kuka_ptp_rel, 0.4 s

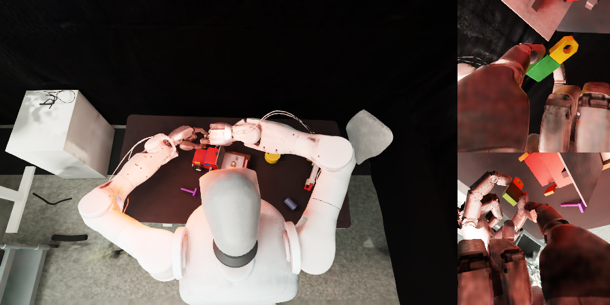R joints 112 -25 -28 91 -121 -25 11, 457 82 262, 37 39 -84, -15 -87 -47, 23, tips -51 -77 196, -48 -107 196, -28 -77 96, -8 -81 90, 9 -89 81. L joints 82 -60 -6 90 -67 -2 19, 480 107 208, -10 -79 -60, 99 -15 4, 20, tips -50 79 193, -50 108 194, -29 79 95, -10 81 92, 9 88 82. Camera -14 21 1248, 38 -2 -92, -5 -100 0

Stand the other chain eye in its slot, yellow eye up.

R: PTP_REL {A1 -7.90, A2 -4.30, A3 3.18, A4 -1.21, A5 6.42, A6 -8.13, A7 -6.73}
R: GRIP(24.9)
L: PTP_REL {A1 -9.66, A2 0.06, A3 4.02, A4 -5.58, A5 21.94, A6 -3.46, A7 8.22}
L: GRIP(5.0)
